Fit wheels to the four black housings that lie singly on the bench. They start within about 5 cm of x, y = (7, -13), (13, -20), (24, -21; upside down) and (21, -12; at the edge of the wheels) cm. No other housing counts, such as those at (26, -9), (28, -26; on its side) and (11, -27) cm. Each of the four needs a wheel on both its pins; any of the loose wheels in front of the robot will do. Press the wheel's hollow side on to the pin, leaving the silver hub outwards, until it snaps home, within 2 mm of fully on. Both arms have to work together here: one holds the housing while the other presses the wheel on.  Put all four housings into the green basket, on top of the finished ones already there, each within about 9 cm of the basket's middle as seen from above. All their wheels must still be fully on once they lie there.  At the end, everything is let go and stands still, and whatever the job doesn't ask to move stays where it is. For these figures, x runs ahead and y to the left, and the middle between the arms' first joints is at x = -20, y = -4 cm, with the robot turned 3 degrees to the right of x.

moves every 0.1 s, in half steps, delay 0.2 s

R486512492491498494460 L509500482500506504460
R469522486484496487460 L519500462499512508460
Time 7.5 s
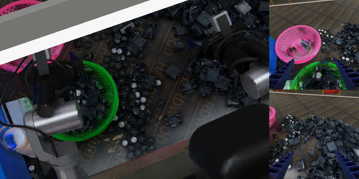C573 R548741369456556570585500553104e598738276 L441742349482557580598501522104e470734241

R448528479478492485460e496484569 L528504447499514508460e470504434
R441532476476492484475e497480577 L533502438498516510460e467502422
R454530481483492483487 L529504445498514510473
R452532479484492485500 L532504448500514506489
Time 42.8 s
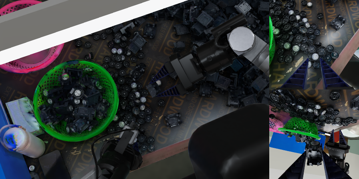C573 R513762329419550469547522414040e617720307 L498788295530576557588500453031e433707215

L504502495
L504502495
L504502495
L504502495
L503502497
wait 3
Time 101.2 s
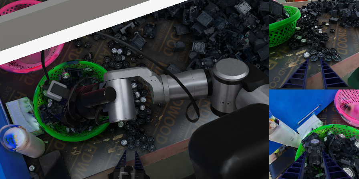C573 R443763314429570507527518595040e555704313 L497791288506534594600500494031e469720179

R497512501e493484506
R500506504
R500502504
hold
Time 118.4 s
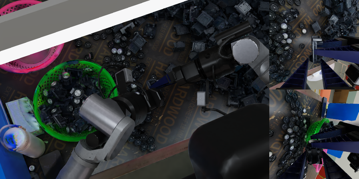C573 R513761329418549470458414473040e617726298 L518763323544579543578443526031e455726242

hold
L503498486500500500509
L505496472500500500509
L494504450503506508506
L482512437509512514500
L487508456505510509500
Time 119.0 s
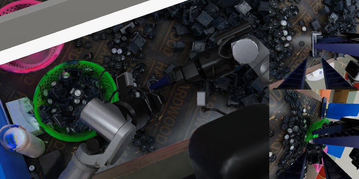C573 R513761329418549470458414473040e617726298 L518763319543579544578443525039e454727239

R501500498530480510490 L480516464508512512490e493502458
R501500498560462522490 L463526464515516521490e484496442
R499498502539476516490 L474522468509510514494
R499498504541476516490 L473522472509512514500
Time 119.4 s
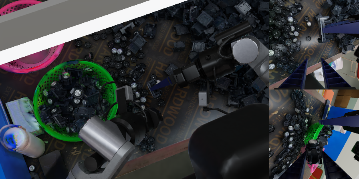C573 R513762329419550469467418454040e617726298 L513766310539580546586451514034e451726229

R498496506561462525490 L459532468515518521500
R500496506541476516490 L468528472509512516500
R500496506541476516490 L474528474507512514500
R499496504561464525490 L461534474515518521500
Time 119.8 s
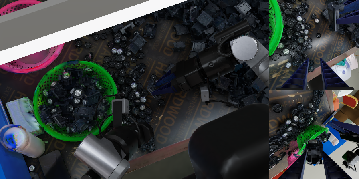C573 R513762329419550469491437423040e615726299 L506772304533581549592462501031e447723219

R498496506541476516490 L467532474509512516500
R500496506541476516490 L473530476507512514500
R500496504554468522490 L464536481512514518500
R498496506541476516490e484504502 L470536477507510514500
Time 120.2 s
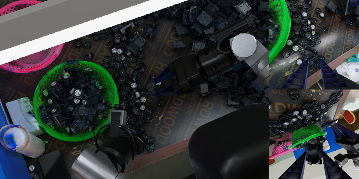C573 R513762329419550469516468407040e614727299 L500777300528580553596474489031e444720211

R498494506537478515490e484504502 L479530483507510514500
R498494506539478516490 L479530487509512514500
R500496506533482513490 L484530487506510511500
R499498504526484510490 L485524490504506510500e511502478
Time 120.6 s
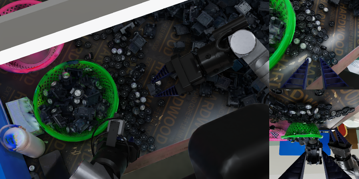C573 R513762329419550469538503407040e612727300 L494783297524578557597486479031e443717204

R499496504519488507490 L490516494503504508500e514506482
R499496504509496506490 L493514497504504506500
R499496502 L494512500504504506500
R499498504 L497514497502504505500
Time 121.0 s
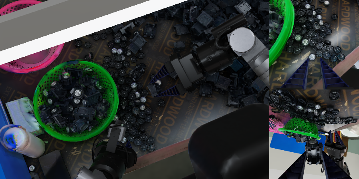C573 R513762329419550469547523415040e611727301 L491788296521577559596494473031e445717201

R499498504 L497512497504506506500
R499498504 L497514497504506506500e517510483
R499496504 L497514497e522512483
R500496504 L498506499
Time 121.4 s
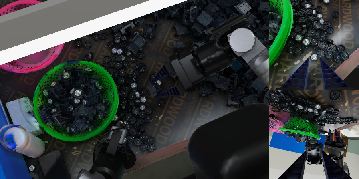C573 R513762329419550469546522414040e611727301 L491790295521577561595499469031e446717199

R500496504
R500496504
R499498504
R499498504
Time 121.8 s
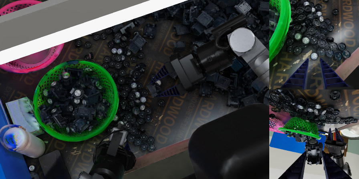C573 R513762329419550469546522414040e611727301 L490791295521577561595500469031e448719198

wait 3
L499512502
L502524505501500503500
L501526507
L504524506
L501516507e521516496
L503506508e522514494
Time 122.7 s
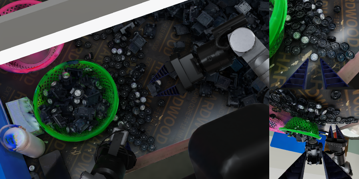C573 R513762329419550470546523414040e611727301 L491795296520577561595501469031e450721198

L499504504
L498502506
L500500504
L500498504
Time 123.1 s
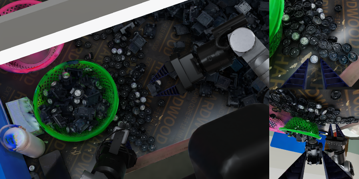C573 R513761329419550470546523414040e611727301 L491797297520577561595501469031e453723198

L499500502500500500477
L499500502500500500477
L499500502500500500485
L499500502500500500485
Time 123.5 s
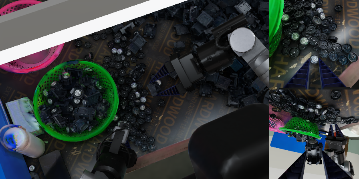C573 R513761329419550470546523414040e611727301 L491797297520577561595500469023e453723198

L499500502500500500485
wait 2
L499478502506504496490
L501458503512506492490
L504430510519508490490e489474468
L510414513522508487490e487470467
L514400523523506486490
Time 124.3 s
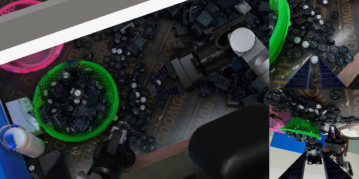C573 R513761329419550470546523414040e611727301 L492791298525572565594498466023e450719197

L519396529522508487490
L527394541523510486490
L530400549523510486490
L536408560525510486490e500516528
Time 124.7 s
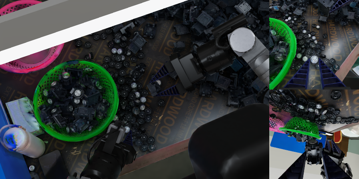C573 R513761329419550470546523414040e611727301 L495771303535558573591494460023e446714194

L541414564523510486490e509530536
L535440559520506488490
L526466547516504493490
L523484533509504493490
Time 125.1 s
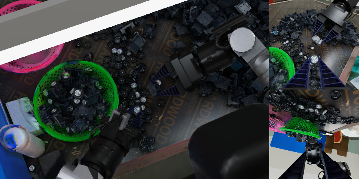C573 R513761329419550470546523414040e611727301 L503753314546542578588492453023e444716200

L519486527509504495490
L514488519508502497490
L512496513506502496490
L510504513506502496490
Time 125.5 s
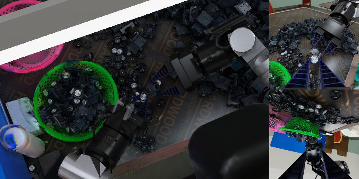C573 R513761329419550470546523414040e611727301 L507749321550534580586492450023e445719206

L508508512505502498490
L509508510503502497490
L509506510504502495490
L509506510506502496490
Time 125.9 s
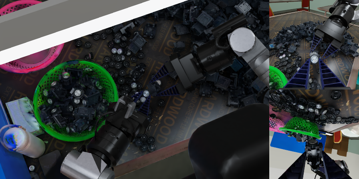C573 R513761329419550470546523414040e611727301 L509750324551530580585492448023e445720208

L506506507
L503502503
hold
hold
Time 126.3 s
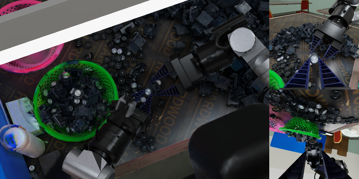C573 R513761329419550470546523414040e611727301 L510751325553527580585491447023e445720210

hold
L499502502
L499504504
L501510507
L503512508
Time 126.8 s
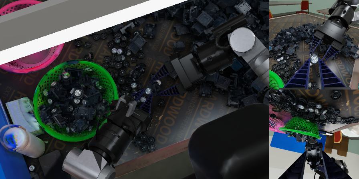C573 R513761329419550470546523414040e611727301 L510751326553527580585491447023e445720211

L505508504
L503508503
L504510506
L504508506
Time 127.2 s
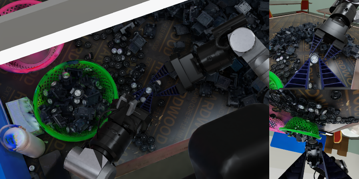C573 R513761329419550470546523414040e611727301 L511753327553527580585491447023e445721212

L503508503
L503508503
L504506501
hold
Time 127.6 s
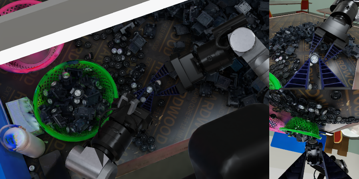C573 R513762329419550470546523414040e611727301 L512755328553527580585491447023e446722213

hold
R499498497
R499498497
R499498497
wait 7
L501500498
L500500496
L500500496500500500514
L501502496500500500508
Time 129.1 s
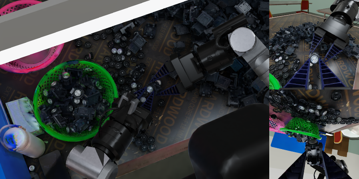C573 R513762330419550470546523414040e611727301 L512755328553527581585491447023e446722213

hold
L501504496
L501504496
L501504496
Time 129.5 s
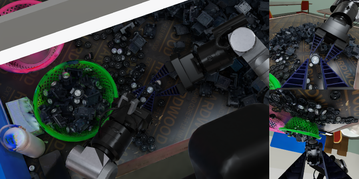C573 R513761329419550470546522414040e611727301 L512755328553526581585492447031e446722212

L501504496
L495500485498500499510
L487494473498500499510
L477488456499498502506
R505504498 L468480446501496503500
R505504498 L471484449499496502500
R503504499529482509490 L477500450499494502490
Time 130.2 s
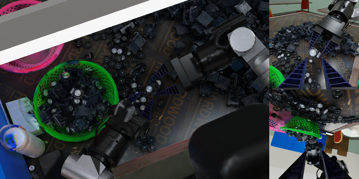C573 R513761330418549470546523414040e611727301 L508753321552528581585492448040e444718207

R503504499559464519490 L481512441501492503490
R502502501555466518490 L484518444499492502495
R503504499553466517490 L490528451499492502500
R503506497563460521490 L495540453500492504500
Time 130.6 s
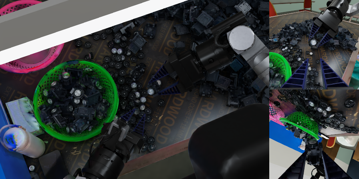C573 R513761330418550470555549432040e610726302 L504755310548529583587493452031e444713194

R503504499553466519490 L499544454499494502500
R500492500532480506490 L501546460499492502500
R497480501518490499490 L503556460499492504500
R496476500514492497490 L504552463497492501500
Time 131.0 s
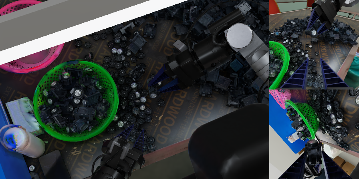C573 R513760329419550470558576471040e609725304 L503762300543530585590495456031e449711186

R481476503517490496490 L504554467499494504500
R467470506522488494490 L508560469499492504500
R465468507521490496490 L507558473497492501500
R456474508523488496490e459488527 L505554476499492502500e520514499
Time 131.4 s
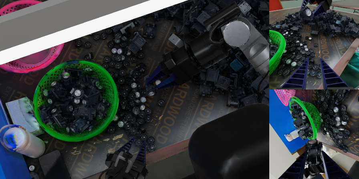C573 R510755330422555472561578485040e607723307 L504773293538532587592497460031e455713181

R444480512524488494490e445484530 L506556481500492504500
R445478508519488497490 L509550484499494504500
R448488511519488495490 L503538493499496504500
R440496515524488494490 L500532496499494502500
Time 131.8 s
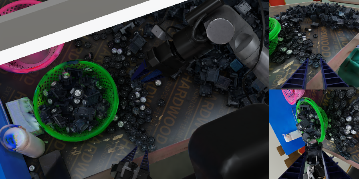C573 R499749333425562475563578503040e599720313 L506785288533533588594499465031e461717180

R444494510521490496490 L499526497
R446502511519490495490 L500512500
R438508516524488494490
R444506512521490496490 L499498504
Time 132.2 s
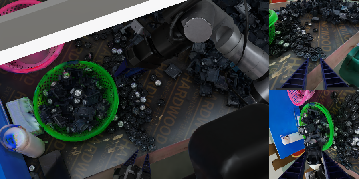C573 R488747335429567480564574519040e588715318 L507791287530534589595499468031e465719181

R448514511519490495490 L499498504
R442524516522488494490 L499498504
R448522511519490495490 L499496504
R454532512519490495490 L499498502
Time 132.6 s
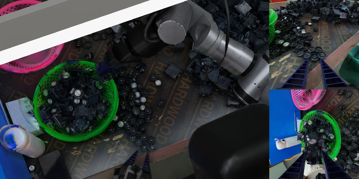C573 R475749338432572485564568536040e577709320 L507791287530534589595500468031e465719181

R454546514524488494490 L499498502
R460542510519490495490 L499498502
R475542507517492494490 L497498503
R486542509517494494490e485486500 L497498503
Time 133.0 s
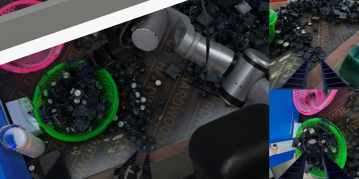C573 R464755341435575491561560552040e566705319 L507791287530534589595500468031e465719181

R490538504515494495490e490488503
R496532509513494494490
R498526506508496497490
R499522502508496497490
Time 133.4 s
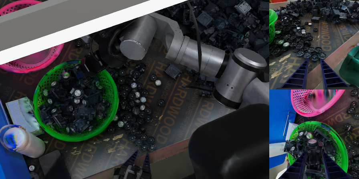C573 R460762342437577497560552561040e561702318 L507791287530534589595500468031e465719181

R503520503508496497490
R502518501507496499490
R504518501507498499490e506494507
R504520500505498498490e505492509
